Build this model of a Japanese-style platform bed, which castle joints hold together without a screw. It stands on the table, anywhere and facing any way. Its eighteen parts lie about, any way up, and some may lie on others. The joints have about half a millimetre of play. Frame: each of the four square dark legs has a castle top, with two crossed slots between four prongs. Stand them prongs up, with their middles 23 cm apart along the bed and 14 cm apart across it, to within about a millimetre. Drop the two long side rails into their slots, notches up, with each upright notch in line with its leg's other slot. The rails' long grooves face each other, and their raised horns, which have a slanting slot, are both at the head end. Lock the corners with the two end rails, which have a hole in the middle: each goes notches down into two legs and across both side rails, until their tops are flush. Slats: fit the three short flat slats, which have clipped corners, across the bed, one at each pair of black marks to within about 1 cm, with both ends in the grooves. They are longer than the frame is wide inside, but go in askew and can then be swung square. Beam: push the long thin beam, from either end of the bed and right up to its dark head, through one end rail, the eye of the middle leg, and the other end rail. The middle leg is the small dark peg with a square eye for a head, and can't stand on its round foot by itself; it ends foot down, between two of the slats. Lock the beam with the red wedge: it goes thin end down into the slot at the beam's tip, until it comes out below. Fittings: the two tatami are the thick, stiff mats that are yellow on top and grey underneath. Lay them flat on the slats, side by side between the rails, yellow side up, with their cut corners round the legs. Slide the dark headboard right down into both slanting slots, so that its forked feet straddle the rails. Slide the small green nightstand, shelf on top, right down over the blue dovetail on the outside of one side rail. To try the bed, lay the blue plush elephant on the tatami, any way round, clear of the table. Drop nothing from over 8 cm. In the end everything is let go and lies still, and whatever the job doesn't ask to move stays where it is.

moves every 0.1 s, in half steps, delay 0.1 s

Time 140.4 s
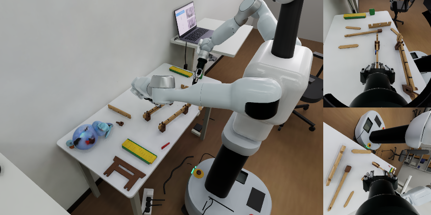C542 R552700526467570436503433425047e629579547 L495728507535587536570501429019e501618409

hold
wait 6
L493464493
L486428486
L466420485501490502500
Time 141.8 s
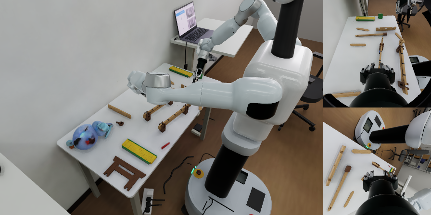C542 R552700526467570436503433425047e629579547 L486714504527587541582502442024e496610398

L461500495501462497500
L455502494500462500500
L456506491500460500500
L457506493502460499500
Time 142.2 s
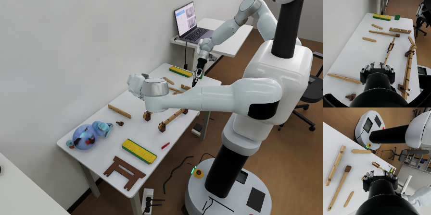C542 R552700526467570436503433425047e629579547 L478714503517587547594501465027e495612391

L457506493502462499500
L456506491502462499500
L454506492501460497500
L456508491499460498500e501508494
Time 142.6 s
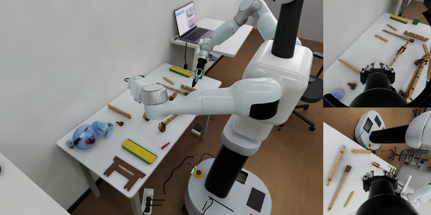C542 R552700526467570436503433425047e629579547 L467715502501586550600501497027e495616386

L455506494500460500500e500502500
L453508491500462500500
L455508494500462500500
L452508494500460500500
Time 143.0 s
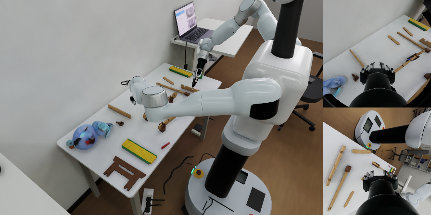C542 R552700526467570436503433425047e629579547 L458717501486587548597501526027e495618385

L453506495502460499500e502502518
L453508495502460499500e501496523
L446506491498462501500
L447504492500460500500
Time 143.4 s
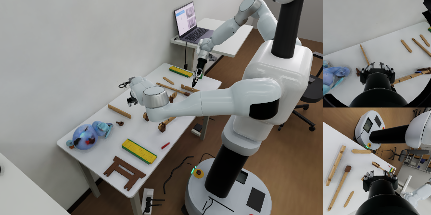C542 R552700526467570436503433425047e629579547 L449718500474587543585500552027e496621388

L447506492500460500500
L452508494500460500500e508506538
L456508496501464502500e510500539
L465504495499476503500
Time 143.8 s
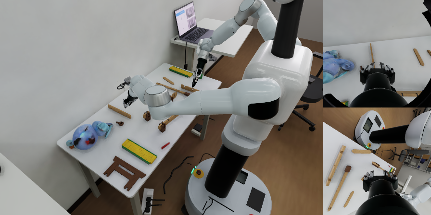C542 R552700526467570436503433425047e629579547 L440720499463587534568500574027e498624394

L477510494500486500500
L482518495500490500500
L487520495500492500500
L489516498500494500500e503496515
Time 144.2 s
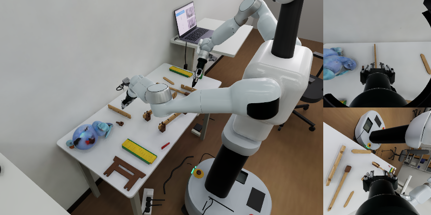C542 R552700526467570436503433425047e629579547 L437722498460587530560501580027e499625399

L488514496500494500500e503492515
L485510496499494503500
L485510496501494502500
L491510497
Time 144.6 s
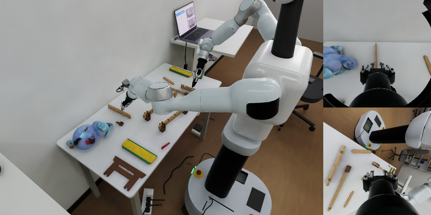C542 R552700526467570436503433425047e629579547 L435724498459587528557500582027e500624401

L496506498
L496502498
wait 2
L494516502
L488528503
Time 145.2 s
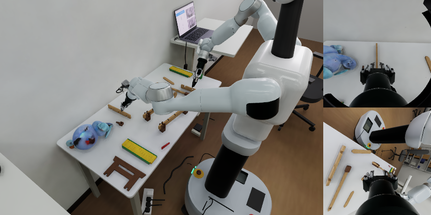C542 R552700526467570436503433425047e629579547 L434726498458586528556500583027e501626402

L488530501
L489524498
L490520499
L493518500
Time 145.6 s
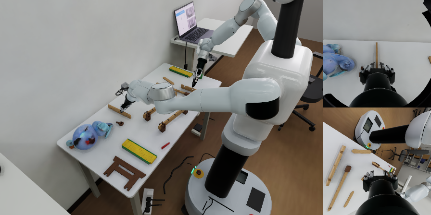C542 R552700526467570436503433425047e629579547 L433730499458586528556500583027e503628406

L492516498
L493510497
L496510498
L496512501
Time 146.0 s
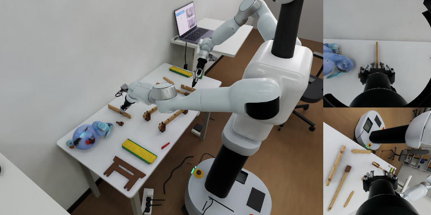C542 R552700526467570436503433425047e629579547 L432733499458586528556500583027e505630409

L496514501
L496508498
L497502495
L498500497498498501473
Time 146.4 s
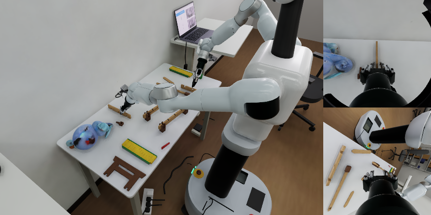C542 R552700526467570436503433425047e629579547 L432735500458586528556500583027e506631410

L499500498498498501473
L501500502500500500482
L500500500500500500491
L499500498500500500491
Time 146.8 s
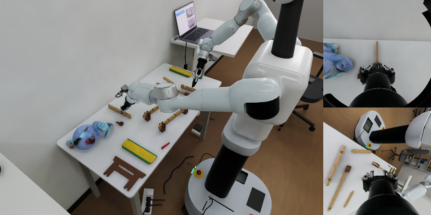C542 R552700526467570436503433425047e629579547 L432735500458586528556501583010e506631411

L498500497500500500491
hold
hold
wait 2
R501512523510506493481 L506472501
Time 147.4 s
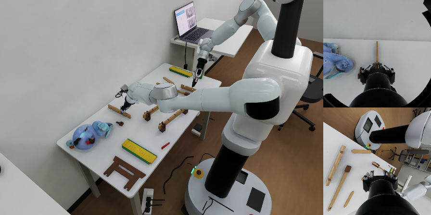C542 R552700526467570436503433425047e629579547 L431735500458586528556501583010e505630410

R502524547520514484481 L514442503
R501516538515512487486 L514442510
R500512529512508489500 L537454516
R502520535516510484500e471478488 L558462511502504499491
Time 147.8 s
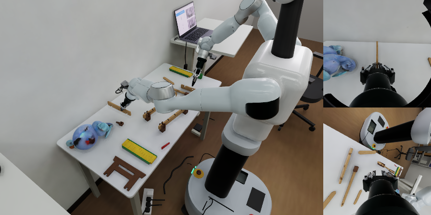C542 R552704533468578446492442419029e628577547 L433727499457586527555501583010e502626405

R501520540518512483500e462474487 L566456516502506499491
R502520539518510483500 L570454518502506499491
R502522539518510483500 L570456518502506499491
R502522542519512485500 L569456516502506499491
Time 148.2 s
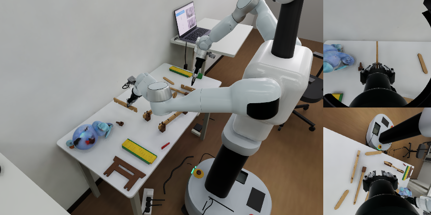C542 R553708542474587459479453414029e623573545 L445720500458587528557501582010e499623399

R502520542519512485500e451480480 L571462515
R503520541516512484500e438478476 L575470515503506501491
R503522544519510482500 L577476514502506499491
R503522544519510482500 L575484512500506500491
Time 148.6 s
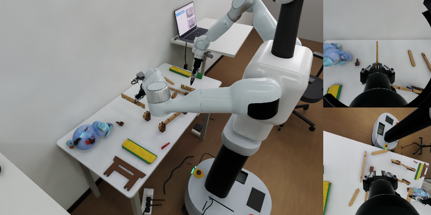C542 R553712550480594472466467412029e614570542 L459713502459586529559501580010e497621395

R504522538518510483500 L576488516
R503524541518510483500e443500476 L581494513502506499491
R503524541518510483500e437502475 L584498514501506497491
R505524543519510482500 L583498512501506497491
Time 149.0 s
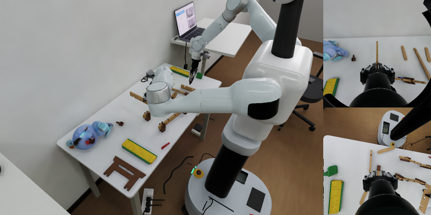C542 R553716558487598484457480412029e607570539 L471711503459586530561501579010e497621395

R502524539518510483500 L582498515500506500491
R504534531514508488500 L584498514500506500491
R504544524511506491500 L584498514502506499491
R506552520508506490500 L582498510501506497491e511524512
